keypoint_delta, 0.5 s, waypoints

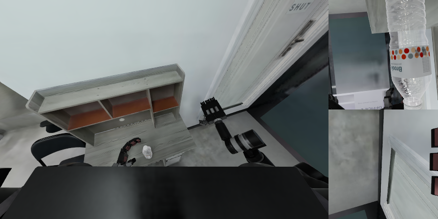R 319 655 441, -51 72 47, 66 -2 75, 71, tips -30 90 163, -15 163 188, -19 188 165, -17 207 137. L -217 835 201, 44 -81 39, -38 -56 -73, 117, tips -34 -91 164, 54 -218 212, 50 -245 187, 46 -262 154. Base. Camera 1329, 0 79 61, 100 1 0

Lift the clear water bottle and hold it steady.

R484501499503502488487502489t500500500i501501501m500500500r501501501 L505520498501503504497498497t500500500i500500500m500500500r500500500 B500500500
